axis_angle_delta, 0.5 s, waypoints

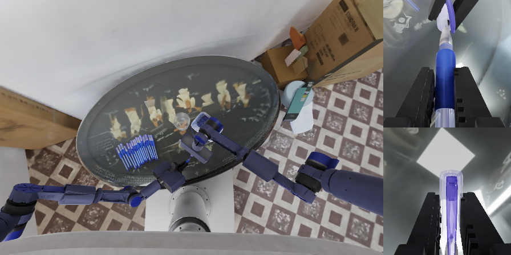R 277 -10 55, -13 9 -99, -59 -81 0, 9. L 223 32 54, 55 -70 -45, -50 -71 49, 10. Base. Head 0 76. Camera 216 0 932, 22 0 -97, 2 -100 0

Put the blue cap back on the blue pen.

right position: -0.4 0.3 0.0; rotation: -0.05 -0.76 0.65 0.1; gripper: 0.0
left position: 0.0 0.0 0.0; rotation: -0.18 -0.19 -0.97 0.2; gripper: 0.0
base: 0.0 0.0 0.0
head: 0.0 -0.2
